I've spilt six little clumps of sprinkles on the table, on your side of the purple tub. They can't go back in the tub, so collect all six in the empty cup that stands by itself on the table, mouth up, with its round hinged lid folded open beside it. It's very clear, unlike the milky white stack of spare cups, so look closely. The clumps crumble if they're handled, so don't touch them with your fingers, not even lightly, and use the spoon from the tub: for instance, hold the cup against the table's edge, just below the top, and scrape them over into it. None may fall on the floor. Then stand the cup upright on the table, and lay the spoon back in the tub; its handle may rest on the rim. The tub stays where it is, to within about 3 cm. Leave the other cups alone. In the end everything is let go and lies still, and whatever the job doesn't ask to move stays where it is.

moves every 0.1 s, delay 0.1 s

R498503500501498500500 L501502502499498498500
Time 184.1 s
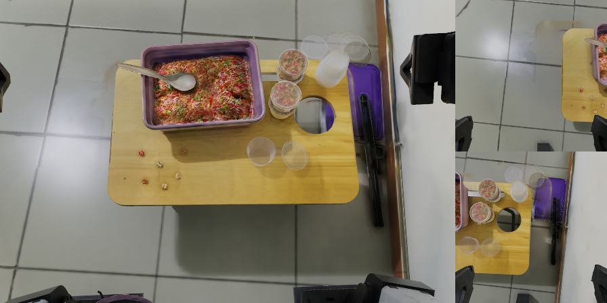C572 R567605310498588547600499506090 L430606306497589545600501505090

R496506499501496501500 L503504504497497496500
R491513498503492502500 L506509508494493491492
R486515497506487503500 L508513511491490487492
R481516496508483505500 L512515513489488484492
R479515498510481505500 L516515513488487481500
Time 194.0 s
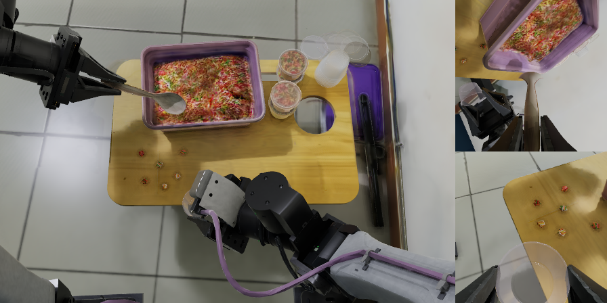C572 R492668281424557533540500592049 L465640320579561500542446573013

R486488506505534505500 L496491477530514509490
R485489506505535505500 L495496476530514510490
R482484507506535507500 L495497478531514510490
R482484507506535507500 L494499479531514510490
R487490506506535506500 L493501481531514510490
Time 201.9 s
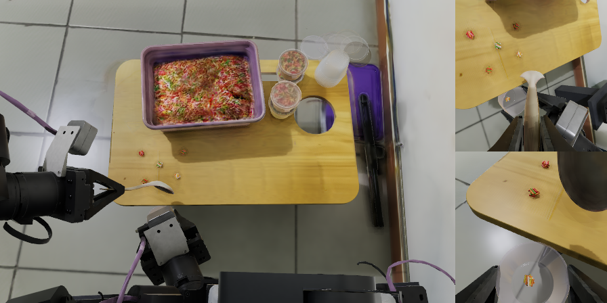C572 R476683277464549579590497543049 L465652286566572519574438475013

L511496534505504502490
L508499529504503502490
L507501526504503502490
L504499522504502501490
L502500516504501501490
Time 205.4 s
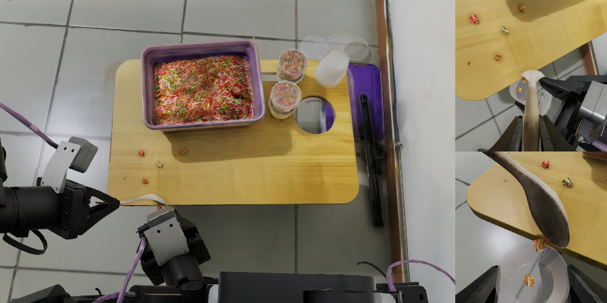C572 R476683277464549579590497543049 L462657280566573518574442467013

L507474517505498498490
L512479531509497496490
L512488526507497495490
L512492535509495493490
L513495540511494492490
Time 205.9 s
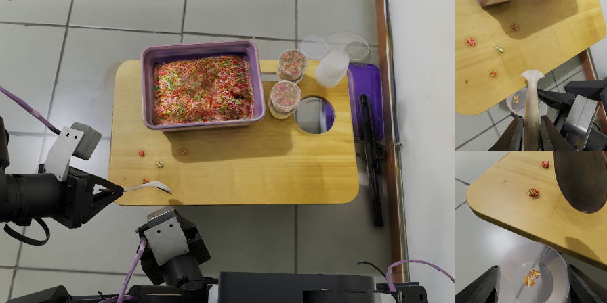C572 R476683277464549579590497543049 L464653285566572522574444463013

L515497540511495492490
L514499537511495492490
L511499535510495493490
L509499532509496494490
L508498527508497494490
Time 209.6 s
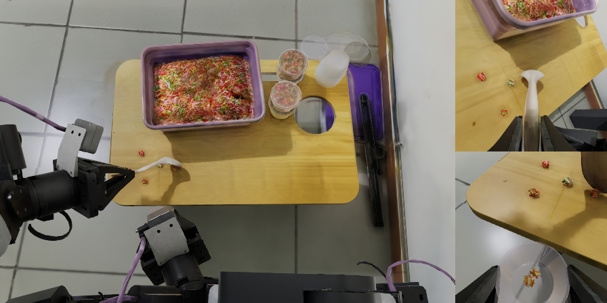C572 R476683277464549579590497543049 L465660292570561538572442461013

L493505468494502503490
L493505467494502503490
L494505466494503503490
L494506465494503503490
L495505466493503503490
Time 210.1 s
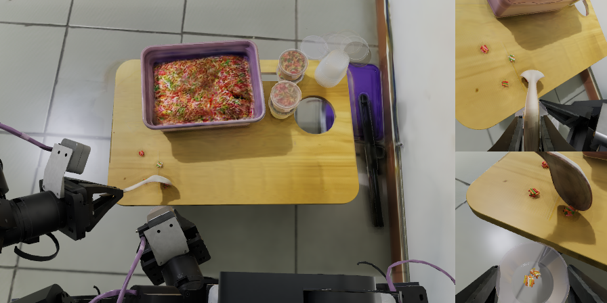C572 R476683277464549579590497543049 L462660284569562537573442463013

L495504465493503503490
L498503469493504503490
L499502473494504502490
L502494480494505502490
L502486485495504502490
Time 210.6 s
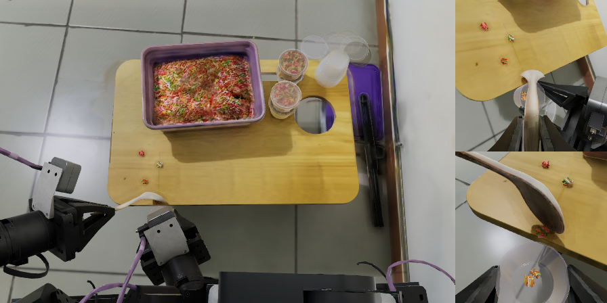C572 R476683277464549579590497543049 L459660277568564536573442464013

L503477497493501502490
L504471507492497501490
L503478511489495500490
L500487511488493499490
R500500497 L492496519485490499490
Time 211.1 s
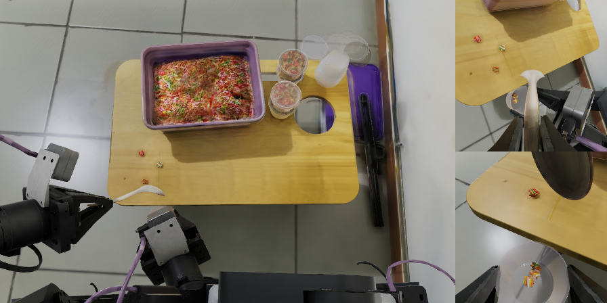C572 R476683277464549579590497543049 L460651280568565534574442466013

R500500495 L486500528485489500490
R500500495 L485500528488490501490
R497500492 L485505526491491502490
R493500491 L487508521494493503490
R494499493 L489508516495495503490
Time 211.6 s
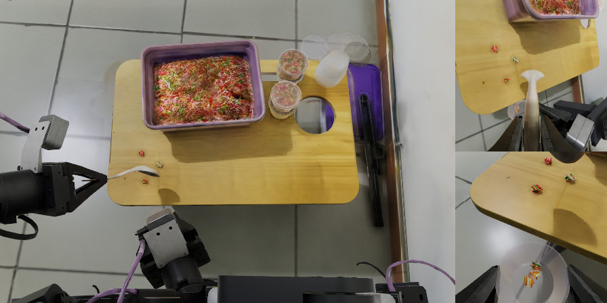C572 R476683275463550578590498544049 L457652289567568531574435484013

R492500496 L492509510497497504490
R493503499 L494508505499498504490
R491503499 L495508502499499504490
R493505499 L496510498498500503490
R498509499502501496500 L498511495497500502490
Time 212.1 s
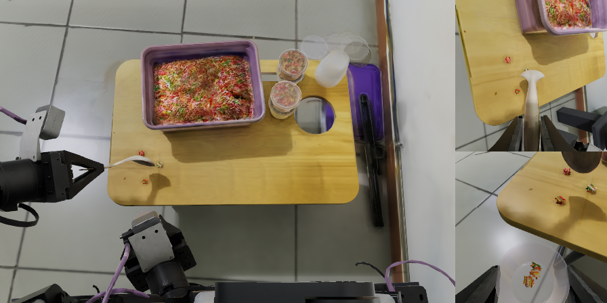C572 R470681274461549578590501544049 L455654294565568533575435487013

R500511499502501495500 L498511494496500502490
R499511499501501495500 L498509494497500503490
R496510499501500496500 L498509494497501503490
R498509499501500497500 L498508494497501503490
R502511499501500496500 L498507495497500502490
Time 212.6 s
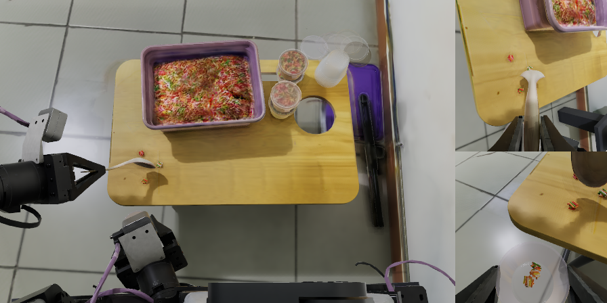C572 R467680274461548578590501544049 L455656293565569533575435487013

R504511499501500496500 L498506495497501502490
R503510499501500496500 L498506494497501502490
R504510499501500496500 L499505494497501502490
R503510499501500496500 L499504495498501503490
R503508499501500496500 L499504495498501502490
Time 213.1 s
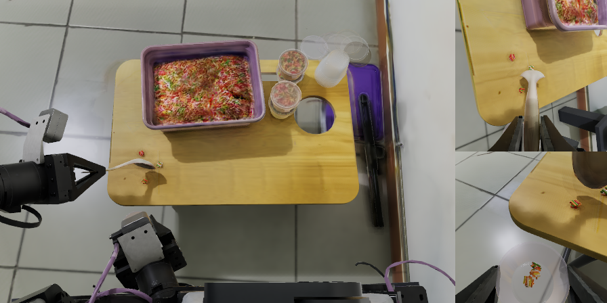C572 R467682274462549578590500544049 L455657293565569532575435488013

R502504499 L499503495
L500501496
L501501497
hold
hold
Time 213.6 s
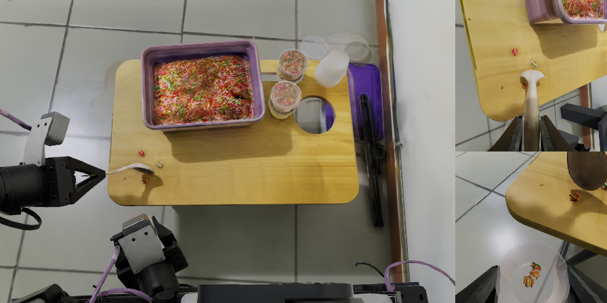C572 R467683274463549579590498544049 L455658292564571530576436488013

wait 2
R499500502
R499500504501500500500
R499501506
R498500509
R498499509
R497498509
R498498507
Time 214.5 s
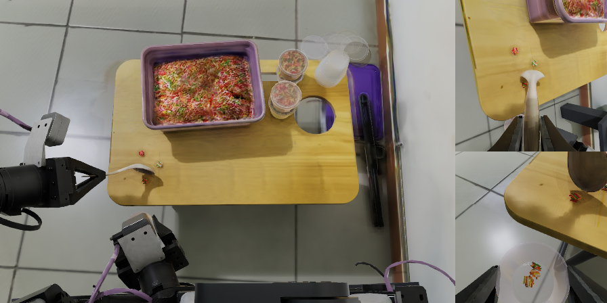C572 R467683275463549579590496544049 L455658292564571530576436488013

R498499505
R498499504
R498499504
R498499504
R499499503
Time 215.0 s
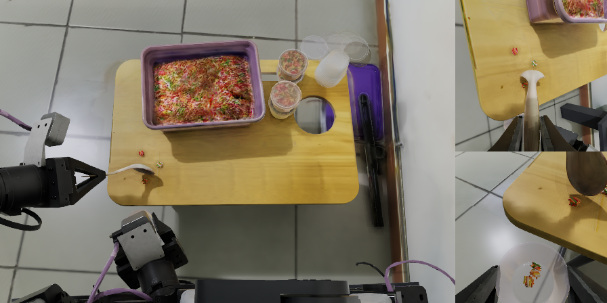C572 R467683276464548580590496544049 L455658292564571530576437488013

R499500501
hold
hold
hold
hold
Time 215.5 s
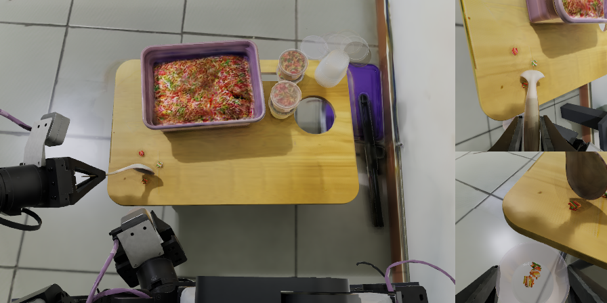C572 R467683276463548579590497544049 L455658292564571530576436488013

hold
hold
R501501501 L499501499
R501501503 L499503497
R501501502 L498505491500500501490
R501501501 L496507487
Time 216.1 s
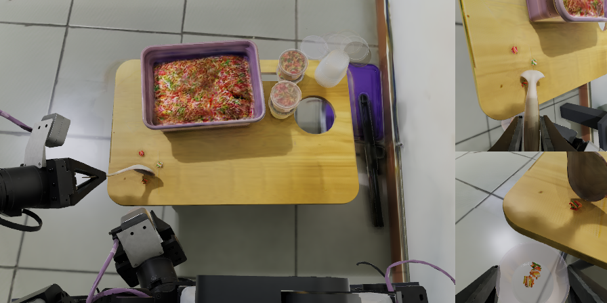C572 R466683277463548579590497544049 L455658291564571530576436488013

L495506481
L494506477
L495506473497502502490
L496506472497503502490
L497506470496503502490
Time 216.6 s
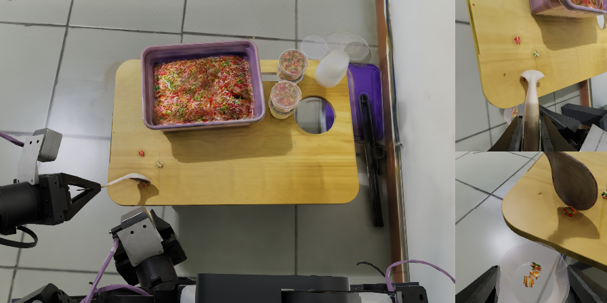C572 R466683277463548579590497544049 L453659286564569534576436488013

L497506469496503502490
L498505470495503502490
L499504471495504502490
L500500477495504502490
L501497482495504502490
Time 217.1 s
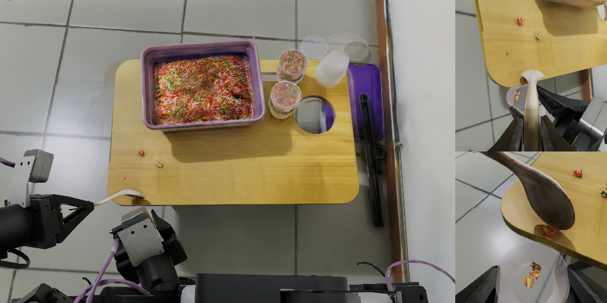C572 R467683277463548579590497544049 L451658279563569535577437488013

L502488489495504502490
L502479496496504501490
L503474511498506502490
L506475522498509502490
L511484531497509501490
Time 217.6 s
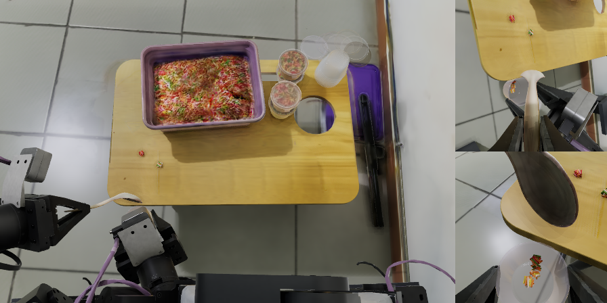C572 R467683277463548579590497544049 L452653279563572531578440483013

L512492537496507501490
L509498533497504501490
L508498538499504502490
L507498540501504503490
L507498540501504503490
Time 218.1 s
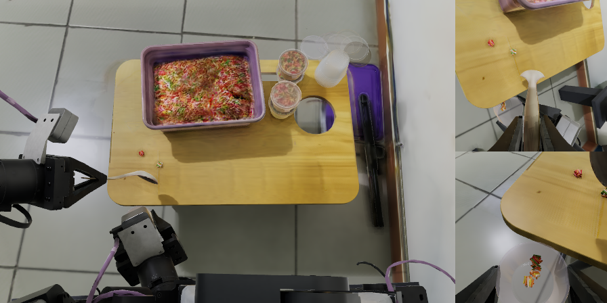C572 R467683277463548579590497544049 L458650290566573519575439475013

L506502535501503503490
L504505530501502503490
L503507525501503503490
L501505521501502503490
L498507515502501503490
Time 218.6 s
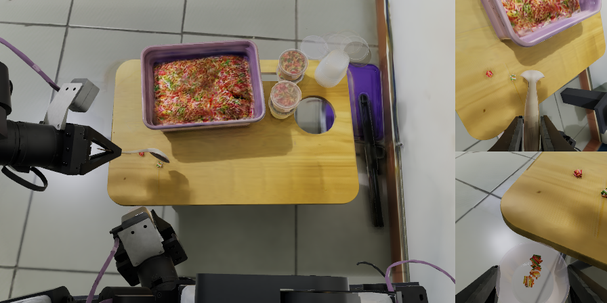C572 R467683277463548579590497544049 L462652300567573515573439470013

L497508510502500503490
L496510507
L497513504
L497514502
L497513501
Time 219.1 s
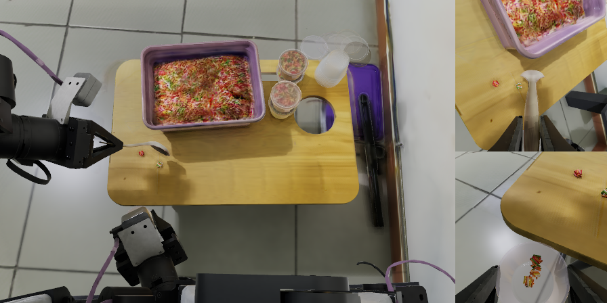C572 R467683277463548579590497544049 L462653302566573517574441467013

L497512501
L497510501
L497509501
L497507501
L497507501
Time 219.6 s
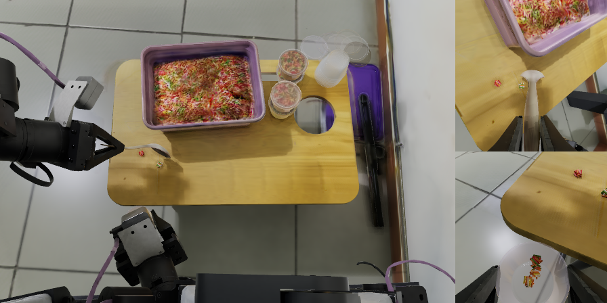C572 R467683277463548579590497544049 L462655302566573517574441467013

L498507500
L498507500
L498505500
L498503501
hold
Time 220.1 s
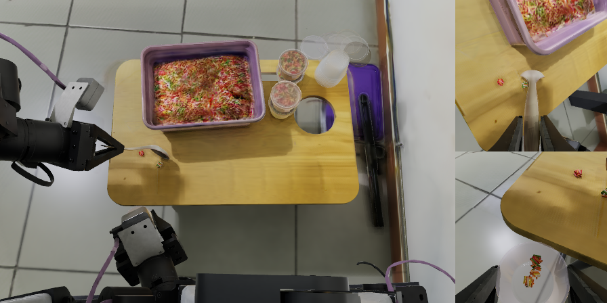C572 R467683277463548579590497544049 L462657302565574516575441468013

hold
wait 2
L499501498
L498503496499500499490
L497504491
L495506486
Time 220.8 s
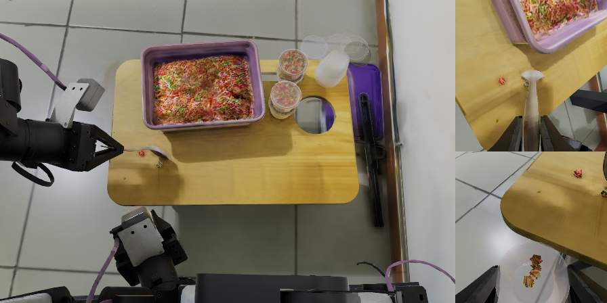C572 R467683277463548579590497544049 L462657302565575516575442468013

L492505480
L491504475
L490503472
L490503470497501502490
L490504469496502502490
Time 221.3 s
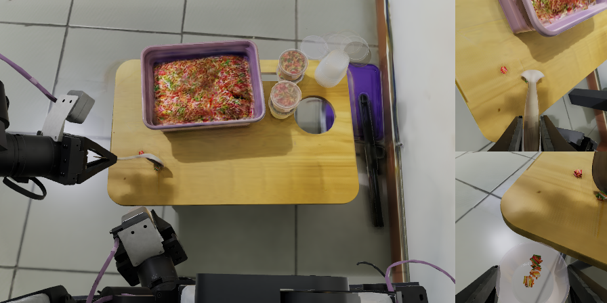C572 R467683277463548579590497544049 L459658298567572518574441468013

L490503468496502502490
L491503467496502502490
L491503466496502502490
L492504466496502502490
L492503467496503502490
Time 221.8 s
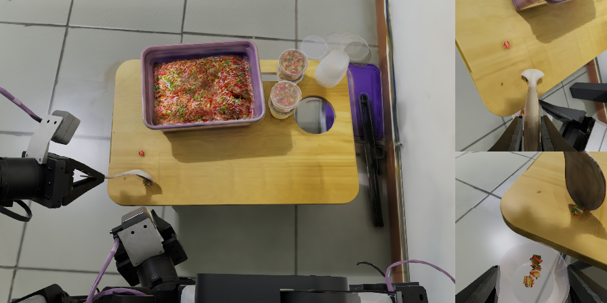C572 R467683277463548579590497544049 L454658290566573519574441468013

L493503467496503502490
L493502467495503502490
L495501470495503502490
L497500474495503502490
L501493480496503501490
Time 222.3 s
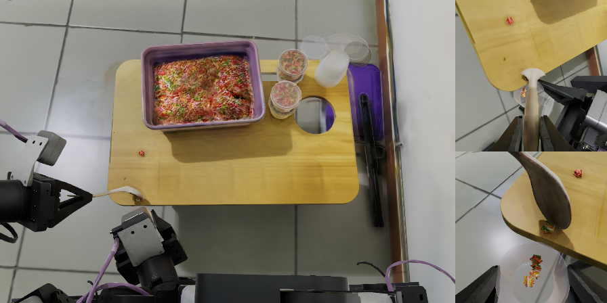C572 R467683277463548579590497544049 L451658283565573519575442468013

L503486485496503501490
L506478495496498499490
L507470506498493498490
L507475522498485496490
L508482534497480493490
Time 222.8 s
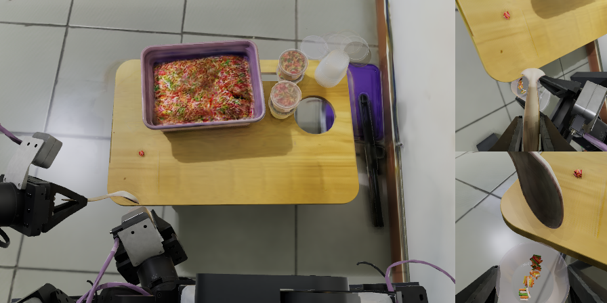C572 R467683277463548579590497544049 L450654281563575519577443470013

L507488529497482492490
L503492537499480491490
L501493542500479491490
L502494540501481491490
L501497537502483492490
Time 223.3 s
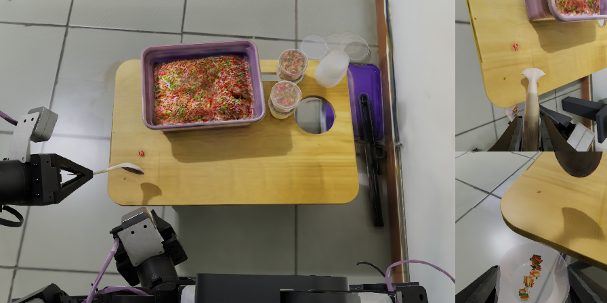C572 R467683277463548579590497544049 L452653292562573528578438489013

L501499532502485493490
L502502527502487493490
L503502520501490493490
L503502513502494494490
L503503508502496496490
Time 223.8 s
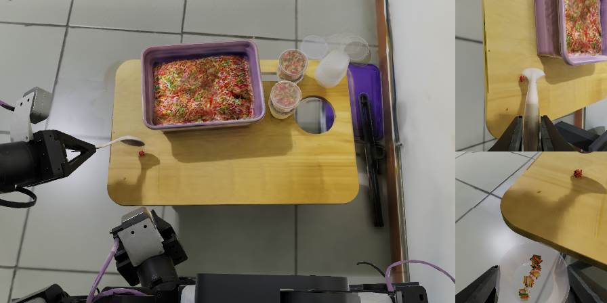C572 R467683277463548579590497544049 L451654301560570538576435501013

L504505504502498496490
L504505503501499497490
L504504503501500497490
L504503502502500497490
L504504500502500497490
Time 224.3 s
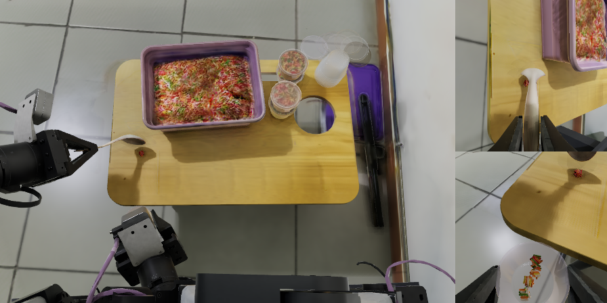C572 R467683277463548579590497544049 L451658302560570539575434503013

L504502500502500497490
L504499501502500497490
L503497502502500497490
L503497501501500497490
L503497501501500497490
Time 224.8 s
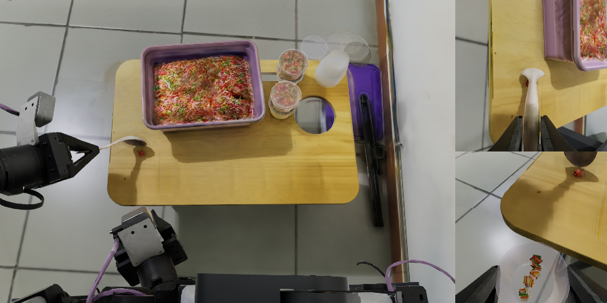C572 R467683277463548579590497544049 L451659302560570540575434502013

L504497501501500497490
L503497501
L502498500
hold
hold
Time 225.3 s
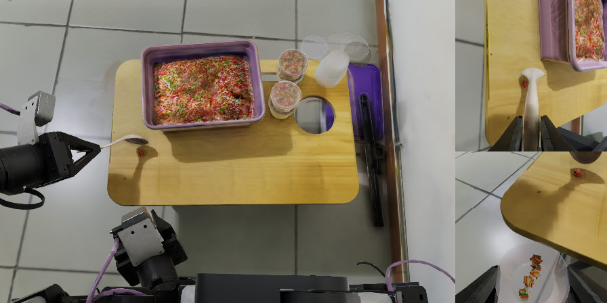C572 R467683277463548579590497544049 L452658302561568540574432502013

hold
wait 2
L500502499
L500505497499500501490
L500506492
L499506487499500502490
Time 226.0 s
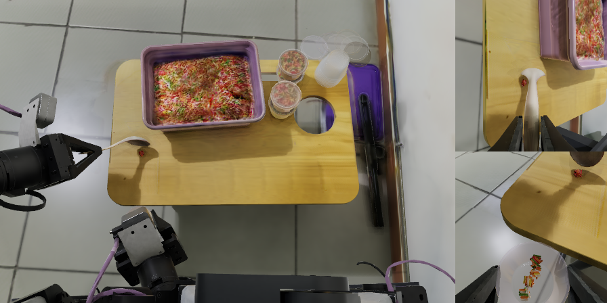C572 R467683277463548579590497544049 L452659301562568540573432502013

L499504482
L498504478499501503490
L497504475499501503490
L497505473498501503490
L498505471498501503490
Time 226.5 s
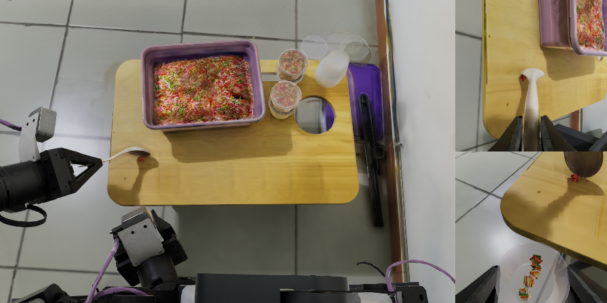C572 R467683277463548579590497544049 L453660296562567542573432502013

L499505470497502503490
L500506470497502503490
L500506470497502503490
L500506469496502502490
L501506468496502502490
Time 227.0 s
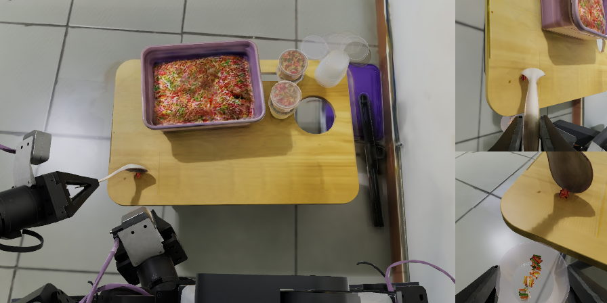C572 R467683277463548579590497544049 L452660288561566543573432501013

L501506467495503502490
L503506466495503503490
L503506466495504503490
L504505466495504502490
L504504469494504502490
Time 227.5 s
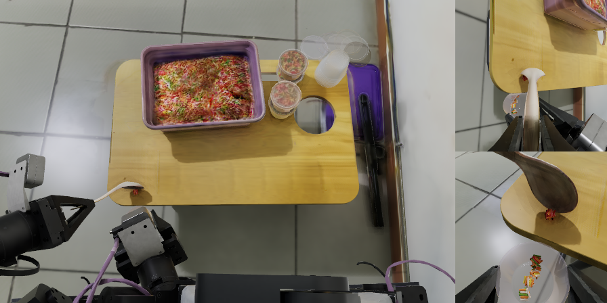C572 R467683277463548579590497544049 L451660280560566545574432502013

L505503473494505502490
L506495479494506502490
L505488485494505501490
L504479494495504501490
L501471503496503501490
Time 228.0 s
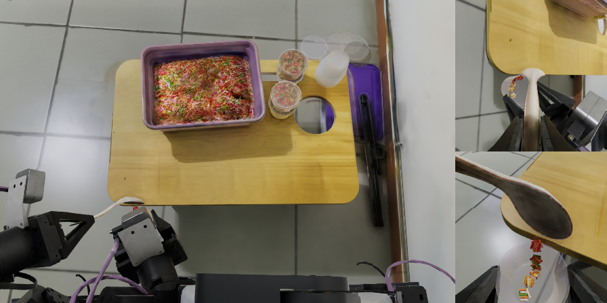C572 R467683277463548579590497544049 L452658274560568543574433502013

L502474507497502501490
L503479507495500499490
L503488502495499498490
L501492500496498499490
L501495498497499499490
